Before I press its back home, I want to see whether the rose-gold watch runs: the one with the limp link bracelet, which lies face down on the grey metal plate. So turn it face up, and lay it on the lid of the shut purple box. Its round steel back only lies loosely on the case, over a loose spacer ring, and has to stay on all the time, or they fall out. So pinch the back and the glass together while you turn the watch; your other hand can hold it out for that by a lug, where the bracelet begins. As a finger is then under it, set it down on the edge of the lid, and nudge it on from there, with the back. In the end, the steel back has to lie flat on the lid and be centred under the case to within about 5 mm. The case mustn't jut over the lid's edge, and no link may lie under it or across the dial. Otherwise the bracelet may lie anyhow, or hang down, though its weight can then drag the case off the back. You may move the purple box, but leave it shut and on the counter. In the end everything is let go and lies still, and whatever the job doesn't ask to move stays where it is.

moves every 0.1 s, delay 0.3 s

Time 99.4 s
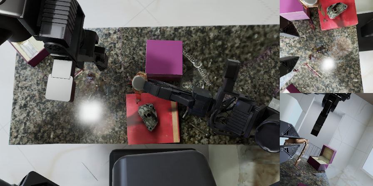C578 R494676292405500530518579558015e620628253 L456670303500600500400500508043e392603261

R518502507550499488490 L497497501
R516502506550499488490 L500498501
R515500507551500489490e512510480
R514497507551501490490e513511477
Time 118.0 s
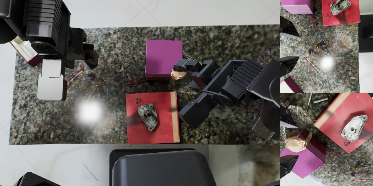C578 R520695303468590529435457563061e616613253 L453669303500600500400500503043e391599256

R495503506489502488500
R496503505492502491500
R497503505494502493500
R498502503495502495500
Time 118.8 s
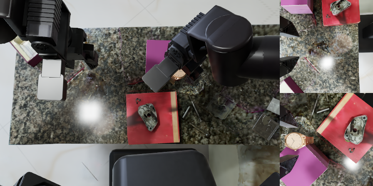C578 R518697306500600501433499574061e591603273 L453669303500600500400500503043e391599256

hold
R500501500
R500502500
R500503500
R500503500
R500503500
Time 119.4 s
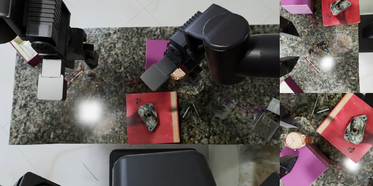C578 R518697306500600500433500574061e590603273 L453669303500600500400500503043e391599256

R501503501
R501503501
R500503501
R500503501500500500495
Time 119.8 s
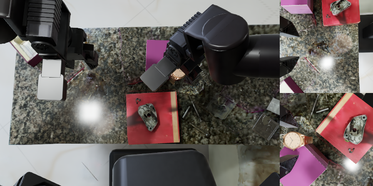C578 R517698306500600500433500574061e590603274 L453669303500600500400500503043e391599256

R500503501500500499495
R501503501
R501503500
R501502500
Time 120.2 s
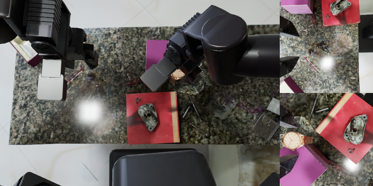C578 R517699306500600500432500574059e590604274 L453669303500600500400500503043e391599256

R500502501
R500503500
R501503500
R501503501
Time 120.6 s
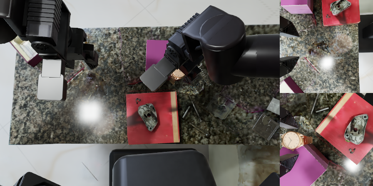C578 R517699306501600500433501574057e589604274 L453669303500600500400500503043e391599256

R501503500
R500503500
R500503500
R501503500
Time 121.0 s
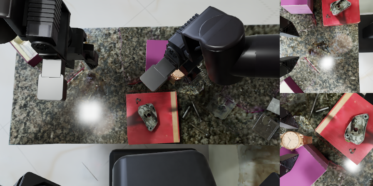C578 R517700306501600500433501574057e589604275 L453669303500600500400500503043e391599256

R501503501
R501503500
R500500500
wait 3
R500501500
R499501501
R497500503
R496500504
R495501505
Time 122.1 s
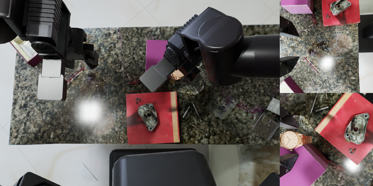C578 R517701306501600500432501574057e588604275 L453669303500600500400500503043e391599256

R494501506
R493500507
R493501507
R494501507
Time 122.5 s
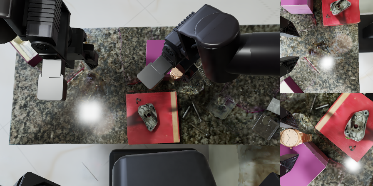C578 R516701308501600500433501574057e587605276 L453669303500600500400500503043e391599256

R494501507
R493501507
R493501508
R493501507
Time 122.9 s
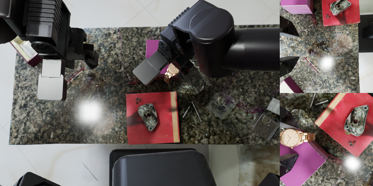C578 R513701310501600499433501574057e584605278 L453669303500600500400500503043e391599256

R493501507
R493501508
R493501508
R494500507
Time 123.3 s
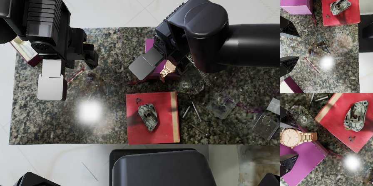C578 R510701313501600499433501574057e582606279 L453669303500600500400500503043e391599256

R494501507
R496501505
R497501503
R498501503
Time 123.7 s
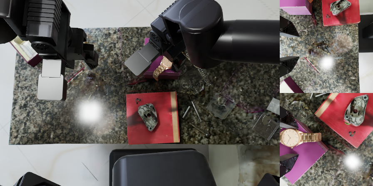C578 R509701315501600499433501574057e580607280 L453669303500600500400500503043e391599256

R498501502
R499501502
R499501502
R499501502
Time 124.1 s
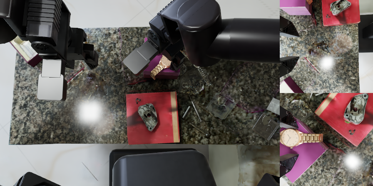C578 R508701316502600499433502574057e579607281 L453669303500600500400500503043e391599256

R499500502
R499500502
R499501502
R500500501
R501500500
R501497499
R502494499
R502483500
R501473500
R499467501
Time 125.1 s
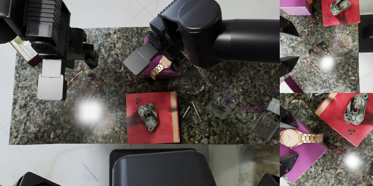C578 R508700316501600500432501574057e579606280 L453669303500600500400500503043e391599256

R499465502
R499470503
R499477503
R500488502
